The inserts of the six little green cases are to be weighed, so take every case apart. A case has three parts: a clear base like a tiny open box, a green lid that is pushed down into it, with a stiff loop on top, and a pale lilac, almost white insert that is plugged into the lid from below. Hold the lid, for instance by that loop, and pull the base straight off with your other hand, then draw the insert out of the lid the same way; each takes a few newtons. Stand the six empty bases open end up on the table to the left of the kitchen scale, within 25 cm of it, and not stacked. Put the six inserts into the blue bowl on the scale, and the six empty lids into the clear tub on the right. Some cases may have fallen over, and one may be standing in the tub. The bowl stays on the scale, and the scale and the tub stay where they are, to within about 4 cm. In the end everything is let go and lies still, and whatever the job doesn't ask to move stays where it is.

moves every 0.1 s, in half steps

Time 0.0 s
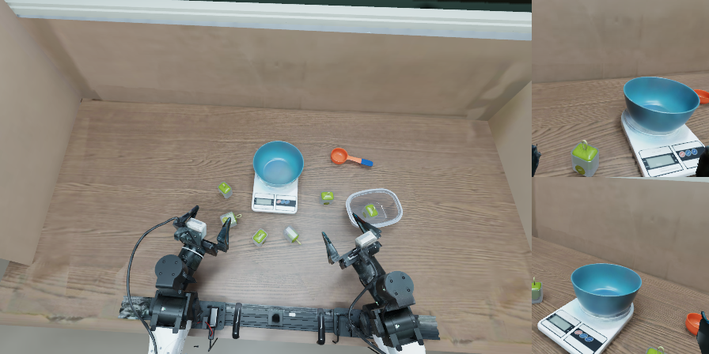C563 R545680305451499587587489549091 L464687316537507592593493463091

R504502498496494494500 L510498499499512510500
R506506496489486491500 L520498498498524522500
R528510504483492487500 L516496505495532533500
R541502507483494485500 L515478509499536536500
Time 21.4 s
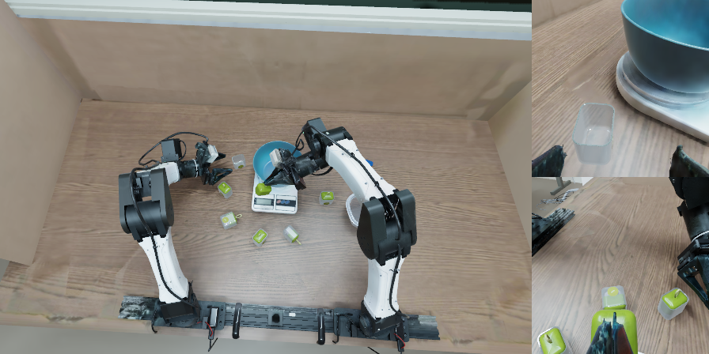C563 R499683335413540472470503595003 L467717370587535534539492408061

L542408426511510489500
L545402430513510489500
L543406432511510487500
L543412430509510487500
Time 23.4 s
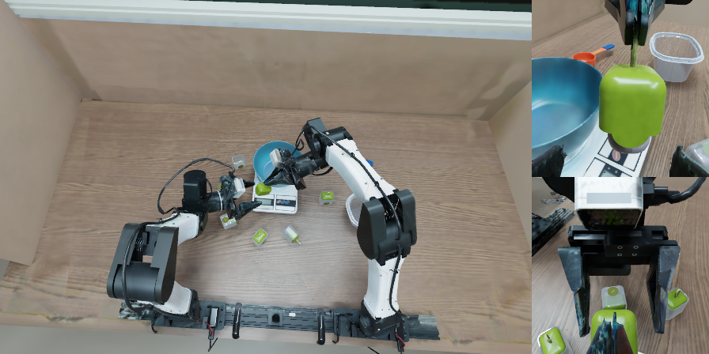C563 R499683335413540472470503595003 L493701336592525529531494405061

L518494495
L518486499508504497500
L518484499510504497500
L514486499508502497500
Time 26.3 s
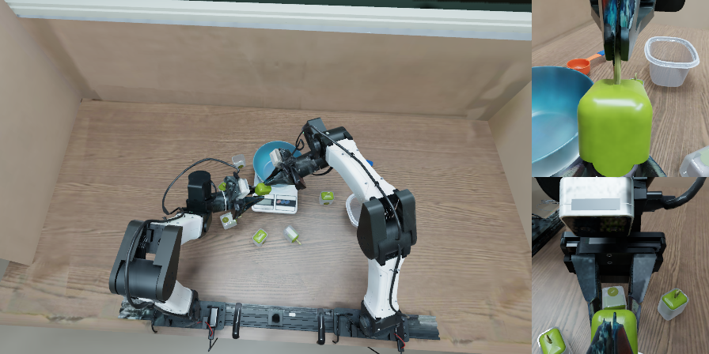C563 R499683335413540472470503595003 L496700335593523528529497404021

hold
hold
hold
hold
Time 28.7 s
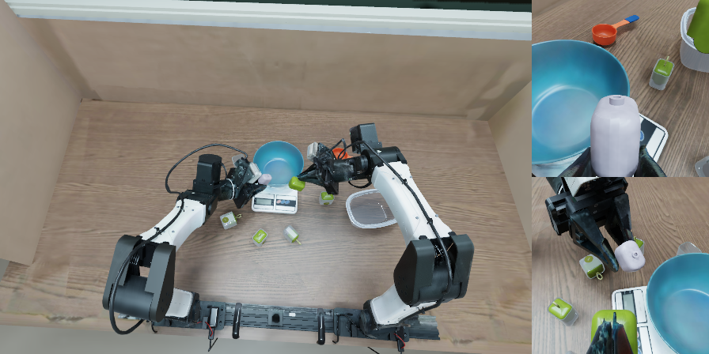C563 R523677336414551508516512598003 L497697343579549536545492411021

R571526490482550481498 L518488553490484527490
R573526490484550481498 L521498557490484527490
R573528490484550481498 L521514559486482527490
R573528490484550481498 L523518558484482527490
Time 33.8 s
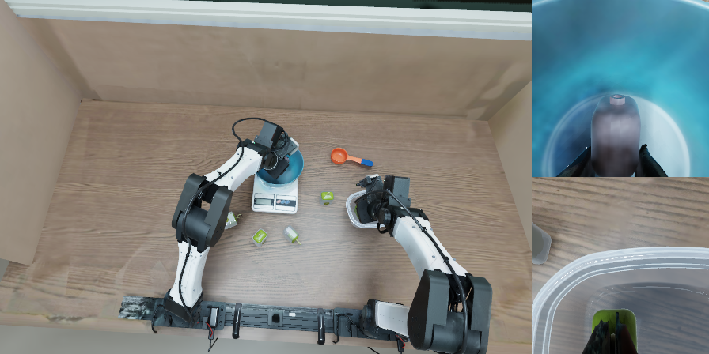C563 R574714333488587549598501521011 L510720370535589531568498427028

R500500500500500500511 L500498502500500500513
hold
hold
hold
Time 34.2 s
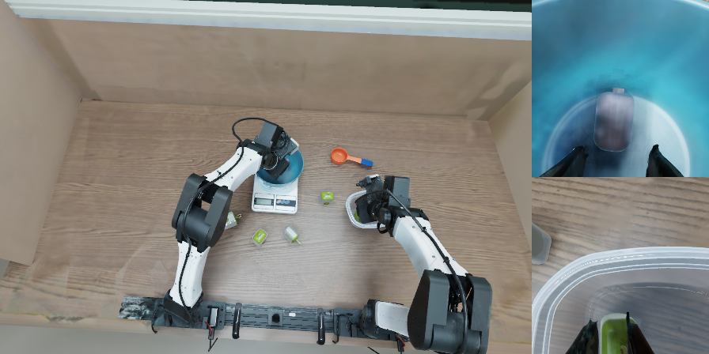C563 R574714333488587549598501521016 L510720370535589531568498427035

R500470506506502500500 L502468506506500498500
R501442514510502499500 L505438512510500495500
R483424509512498501500 L497414512512500495500
R465412511512494501500 L491390517513498493500
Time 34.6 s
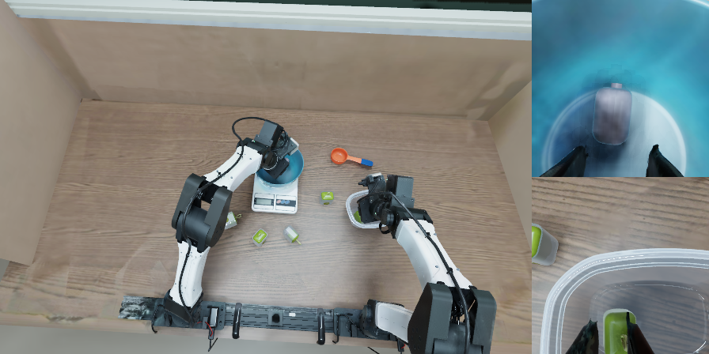C563 R573708331489585551598501520016 L510718369534589529568498427035

R442440501508490501500 L489374515515498493500
R423470494504486504500 L493366511517500491500
R415494489500486504500 L486372505515504491500
R414506481498488504500 L482380497515506489500
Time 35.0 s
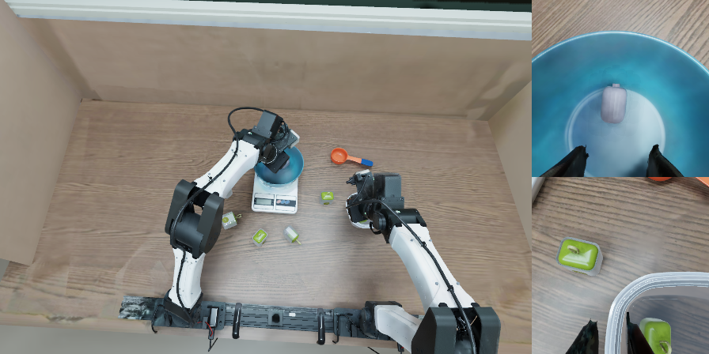C563 R563703331484583553596501527016 L510707368535589530568498426035

R412510479498488502500 L463406487513510487500
R412508483500488502500 L448428476513514485500
R415512489500488502500 L435456465511516485500
R417520489498488500500 L433476465513520483500
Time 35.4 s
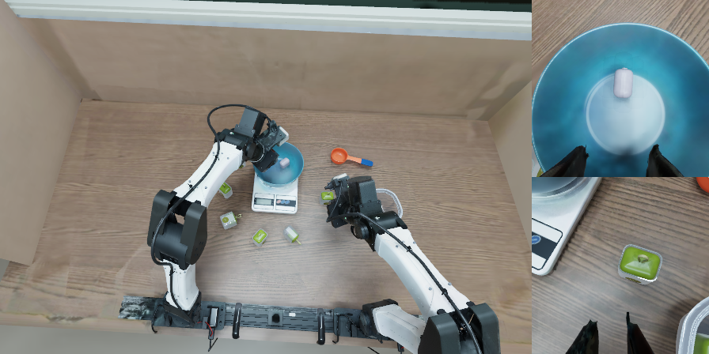C563 R546703328476582553593503538016 L501699365542585532565497424035

R417516495498488500500 L437478467514522481500
R418512503498488500500 L439474467516522479500
R416504509502488502505 L443466468518524478508
R411492517506486504505 L445464468520524478508
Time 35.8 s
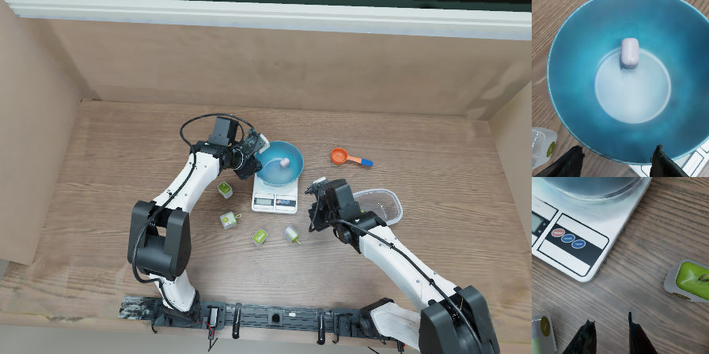C563 R535706327472582550590503544018 L491700361550580532560495420039

R406484524508484503500 L445466470522524478507
R404484526508484503500 L445468468522524478500
R404488526506484504500 L445468468524524478506
R404492528506484504500 L447468470526526478505
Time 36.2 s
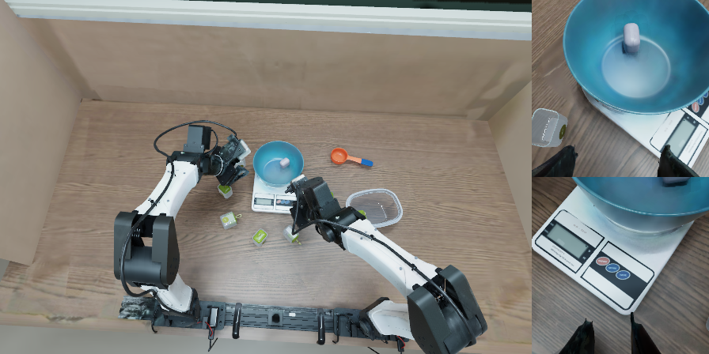C563 R521706329466580550585503553020 L480699357559573534554495416047

R402492530506484504500 L447466470526526480506
R402492530508484503500 L447466470528526480500
R400492530508484503506 L445474468526526480506
R400494530506484504506 L445484466524526480500
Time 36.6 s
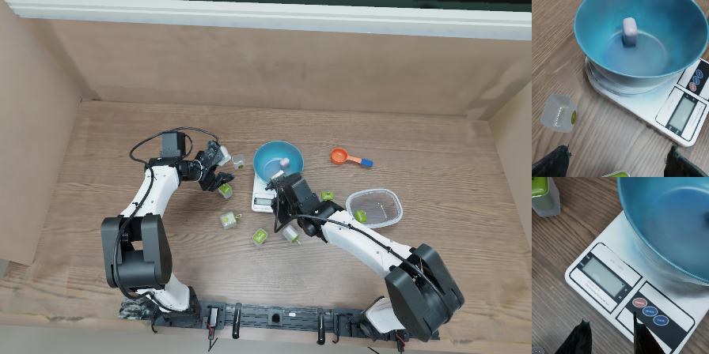C563 R505706333459577549579503561024 L468698354569564534546497411055

R400496530506482504500 L444480474529526482505
R400496530508482503500 L442480483533526481500
R398496526508480503500 L439482487531524483506
R398496524506480502500 L435476495533520483505
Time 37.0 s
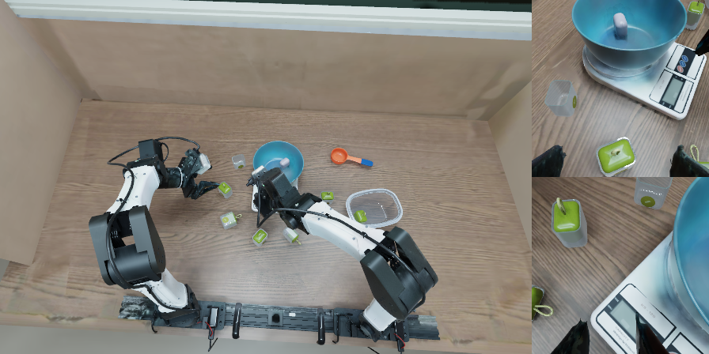C563 R492706338454575548575503567025 L458699349577556531539497408062

R399498522506480502500 L436472497535518485506
R405498520506480502500 L442476497533516485500
R425502512506482502500 L456480500531514487500
R437506513504486502500 L470484504527510490500
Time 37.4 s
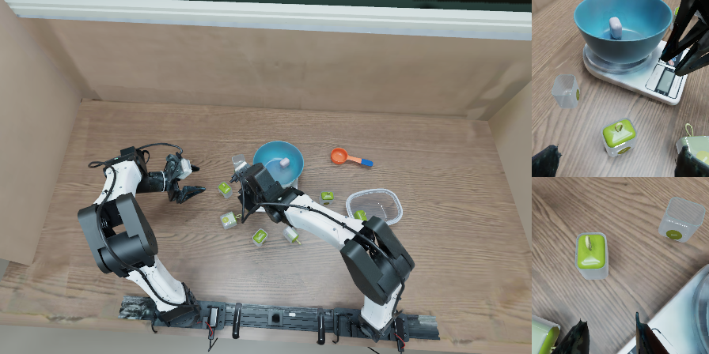C563 R481706342451573547570502571025 L449698347582549529534499406067

R443508515504488502500 L480488506521506490500
R445508514502488502500 L482490505515504491500
R449508510502488500500 L485490507511502491500
R454504506502490500500 L485490509511500493500
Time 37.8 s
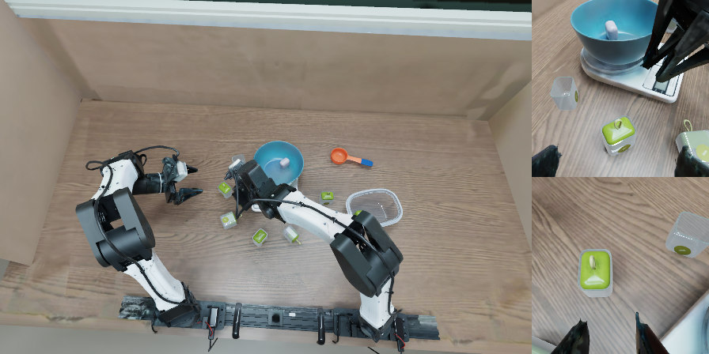C563 R476707345449572547569501572025 L448699346585545527531500405067

R462508501502490500500 L495490506509500493500
R470514498500492498500 L500490506507500493500
R472518498500492498500 L504492504505500494500
R472518498500492498500 L510494501504500494500
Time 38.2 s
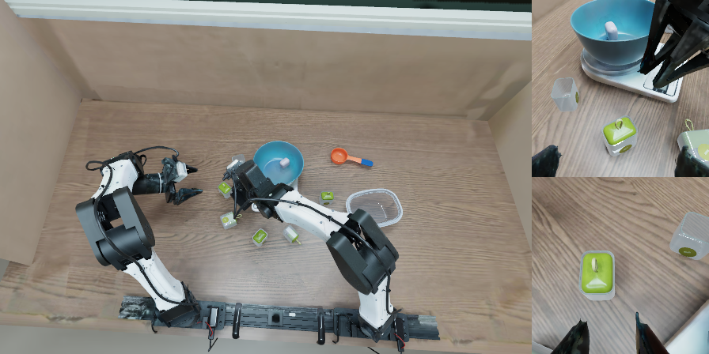C563 R475709345450573546569501573025 L448699346585545527530501405067

R472514500500492498500 L512496501504500494500
R472508500500492500500 L510496499504500494500
R472504498500492500500 L512496497502500494500
R474502498502492500500 L510494497502500494500
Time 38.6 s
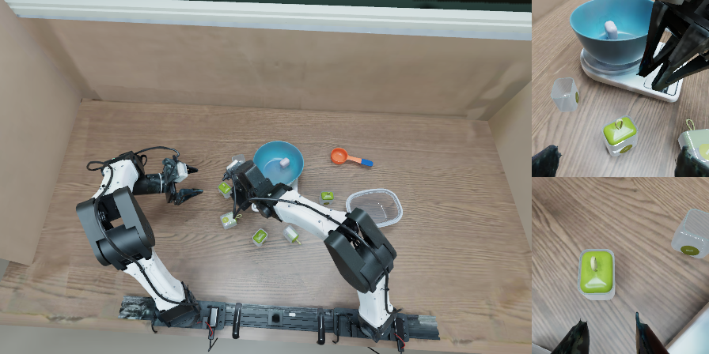C563 R475710345450573546569501573025 L448700346585545527530502405067

R474504498502492500500 L510492497502500494500
R474504496500492500500 L508492497502498494500
R480504496500494500500 L508492499502498494500
R486502497 L506492500502500494500
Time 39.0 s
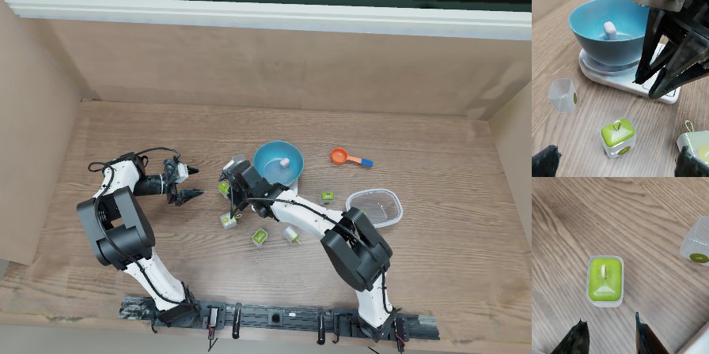C563 R472710345449573545567501574025 L449700346586544528530501405067

R494502498 L504488500
L502492502
L500494500
hold
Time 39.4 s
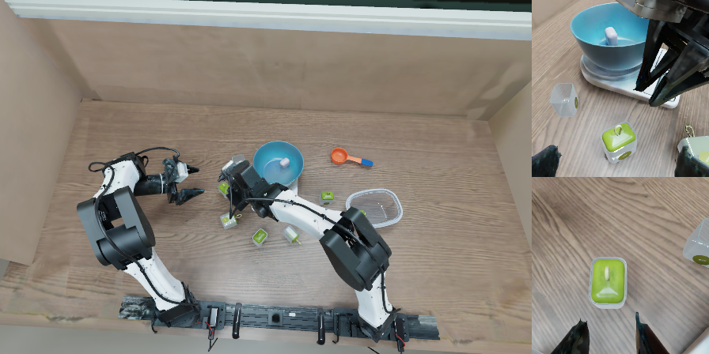C563 R472711345448573545566501575025 L449700346586542528530501405067

hold
hold
hold
hold
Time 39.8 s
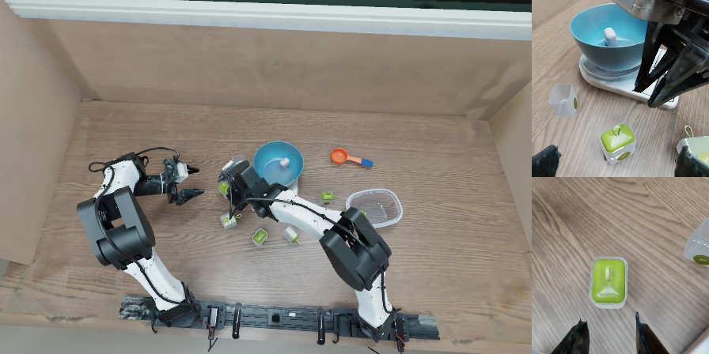C563 R472711345448573545566501575025 L449699346586542528530502405067

R493498507
R483496511500504500500
R469492519500506500500
R462488523500508500500
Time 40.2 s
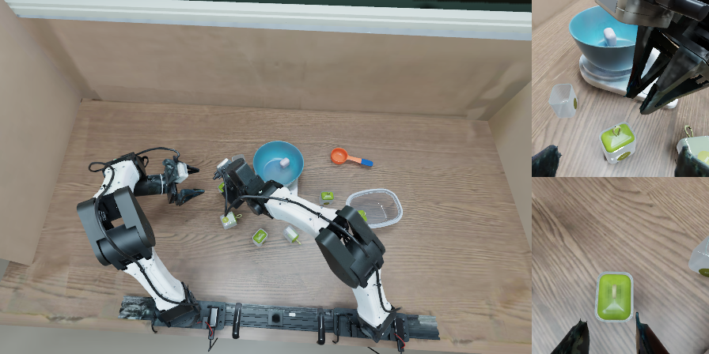C563 R467710347448573544566501575025 L449699346586542528530502405067

R466502527500510500500
R478516528500510500500
R494534521498510498500
R501540514498508496500
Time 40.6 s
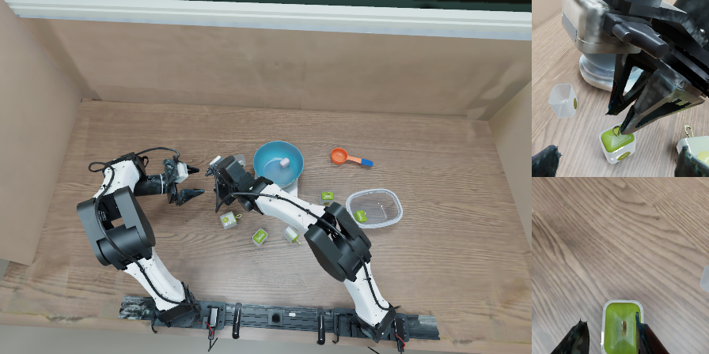C563 R463713350449573544567502574025 L449699346586542528530502405067

R503540510500508496500
R501536512500508498500
R501524512502506500500
R501512512502506502500
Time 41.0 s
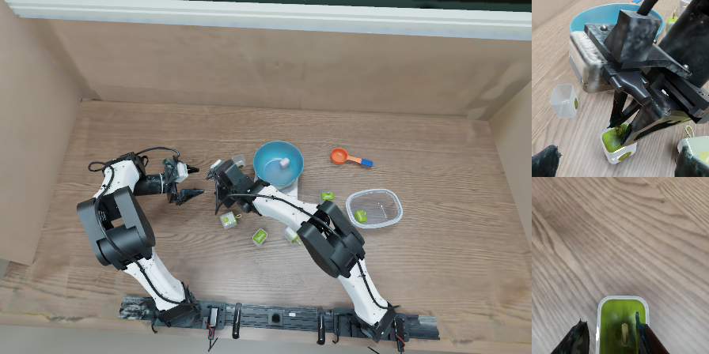C563 R462719350450575544567501574025 L449699346586542528530502405067

R501500510504506504500
R503498508502506502500
R506504505500506500496
R508504505500506500500
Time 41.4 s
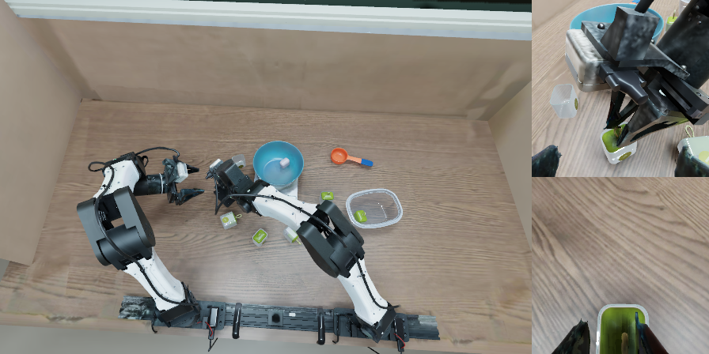C563 R461718351449573545567501574024 L449699346586542528530502405067

R508504505500506500494
R506506504
R506506504500504498494
R506506502
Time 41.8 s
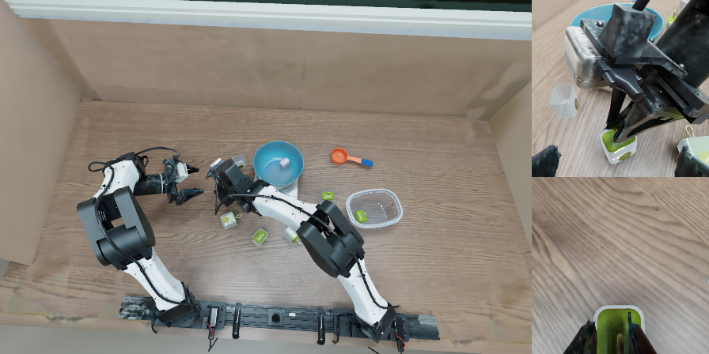C563 R462718351450573547569501572017 L449699346586542528530502405067

R504506500500502498494
R504506500
R502506498500500500487
R502506498498500500488
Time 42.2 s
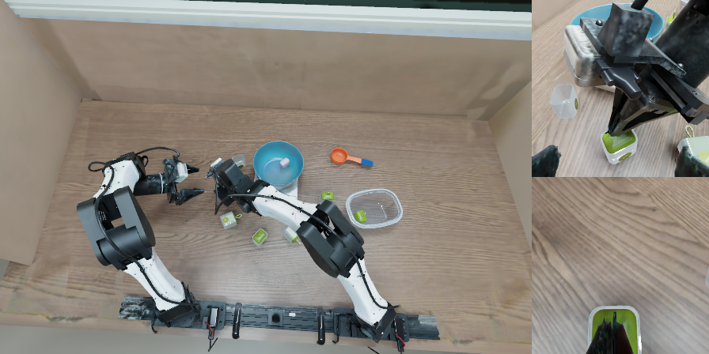C563 R462718352450573547569501572003 L449699346586542528530502405067

R502508498
R502508496
R502506496
R498476500502498502498
R494446504504498504498
R508422503504492506498
R520394502507484507498
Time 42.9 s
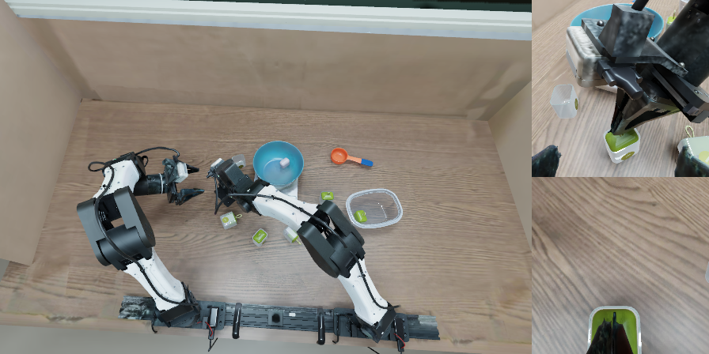C563 R463717351451575545569501572003 L449699346586542528530502405067

R517390491509468515498
R517392487512456521498
R520410478512446521498
R520428470514440521498
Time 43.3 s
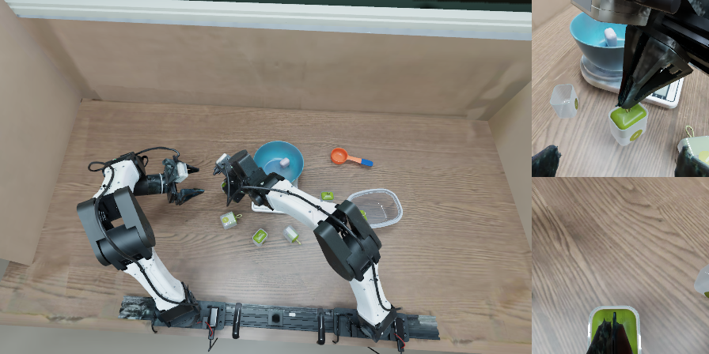C563 R467709349440571536556505583003 L449699346586542528530502405067

R520430468516438523498
R522424468518436525498
R524416470520436528498
R526412472523436530498
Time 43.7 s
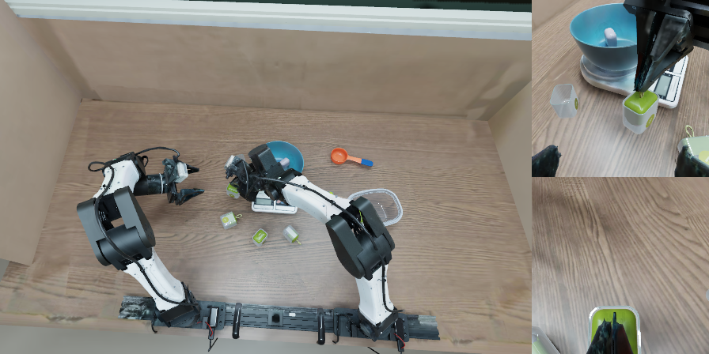C563 R473707347426564520532507595003 L449699346586542528530502405067

R530418477523436530498
R533424483520436528498
R524438478514446523498
R507442481514458523498
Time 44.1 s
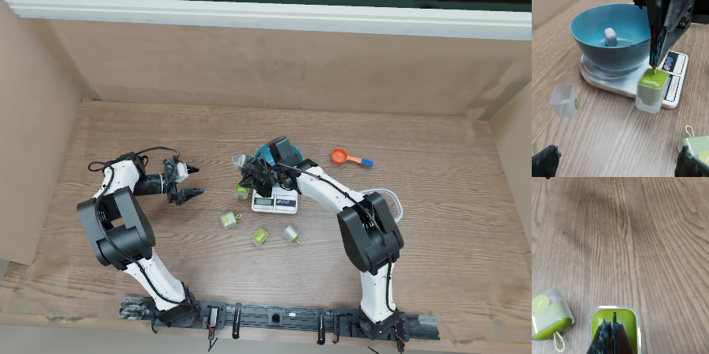C563 R480704344419558502508507599003 L449699346586542528530502405067

R493454485514470519498
R491464491509482513498
R494466500507488511498
R496468502507492509498
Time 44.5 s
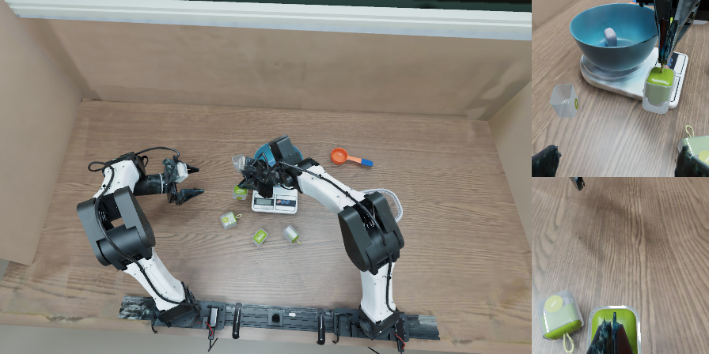C563 R479702342417555497500506600003 L449699346586542528530502405067

R496468504507492507498 L514502497500504498500
R496468506507494507498 L528502494502508496500
R497470508507496507498 L547510488500512494500
R500480506504498506498 L557516483499516492500
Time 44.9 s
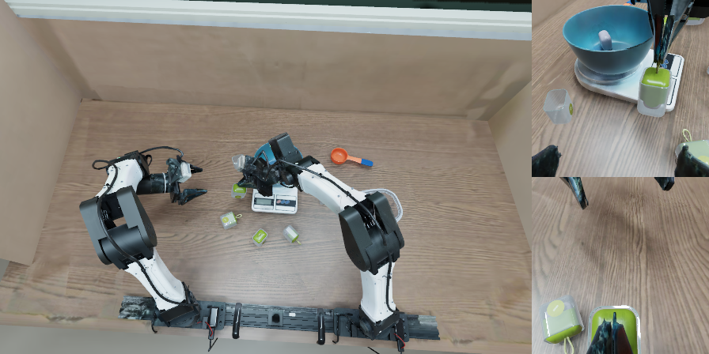C563 R479700342415553495497504600003 L453699346587542524526502403067

R500488504 L555520482497514490500
R498490502 L547518484497512492500
R498490502 L541518487498512494500
R498492502 L537518489498510494500
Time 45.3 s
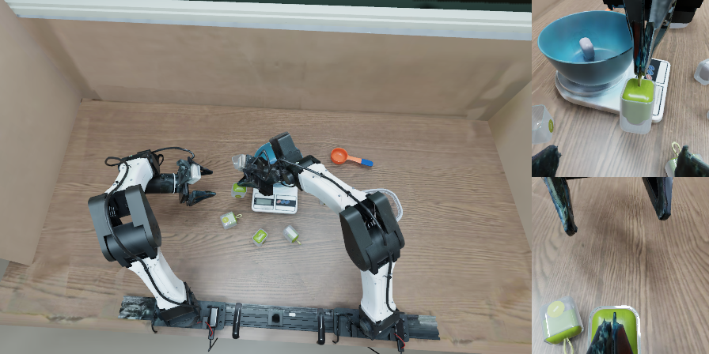C563 R479699343415552495497504600003 L459700344589541518519501402067

R498492502 L531518489498508494500
R500494500 L529520490496508494500
R500496500 L525520488496506494500
L524520494496506498500
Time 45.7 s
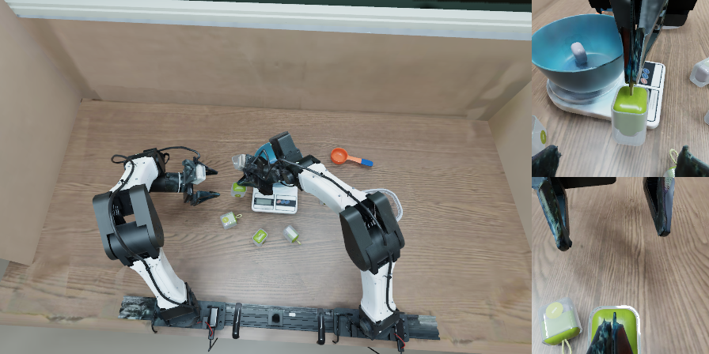C563 R479699343415552495497503600003 L462700344590542515516503401067

L522520498498506500500
L522520498496506500500
L516520497494504500500
L510518495494502498500
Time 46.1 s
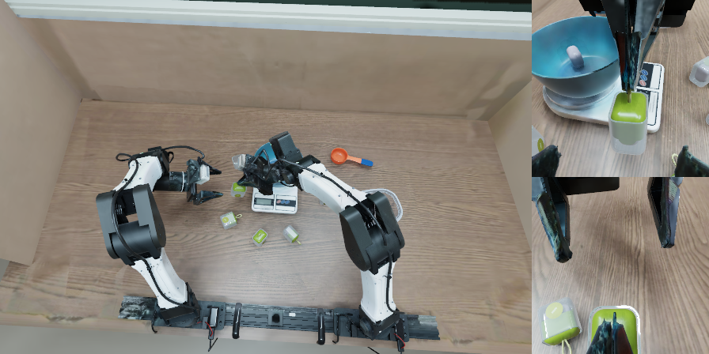C563 R479699343415552496497503600003 L465701344590542513513504401067

L506518498494500498500
L506518498494500498500
L506518496494500498500
L506518496494500498500
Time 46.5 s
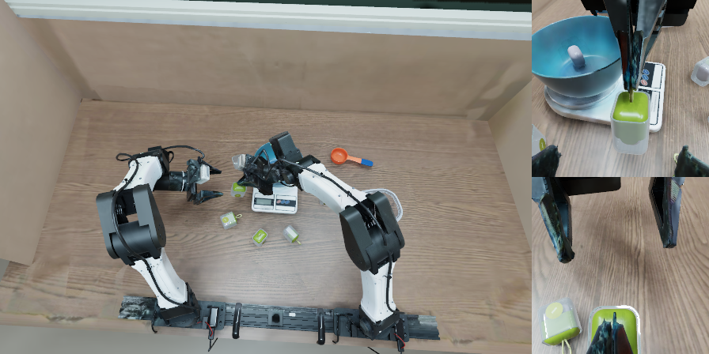C563 R479699343415552496497503600003 L465701345590542514513505401067

L505516494492500499500
L505516492492500499500
L504514494494500498500
L502512496
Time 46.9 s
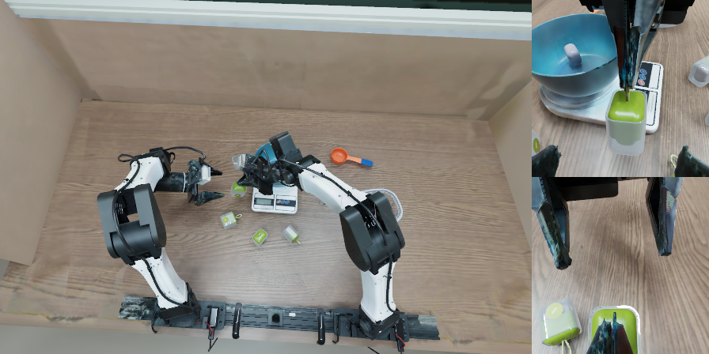C563 R479699343415552496497503600003 L465702344590542513513503401067

L500508498
L500504500
hold
hold
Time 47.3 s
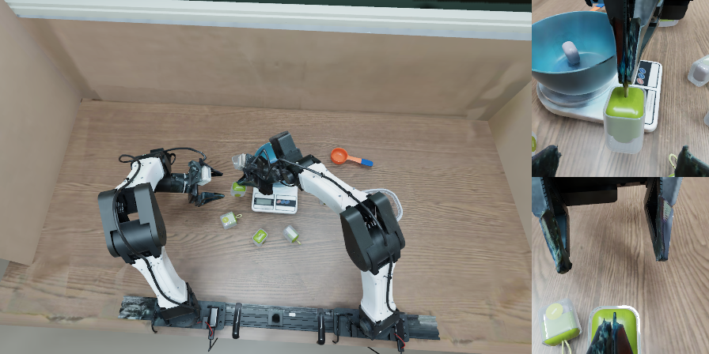C563 R479698343415552496497503600003 L465703344590542513513502401067

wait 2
L510504497496502506500
L520510494495504514500
L530518496493508519505
L534520497494508521505
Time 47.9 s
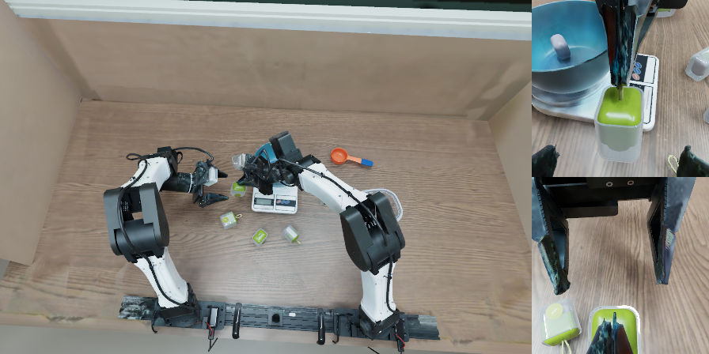C563 R479698343415552496497503600003 L469706344588547508509501400070

L532526499494508521500
L532532497491508519500
L522526498491504515500
L514522501493502511500
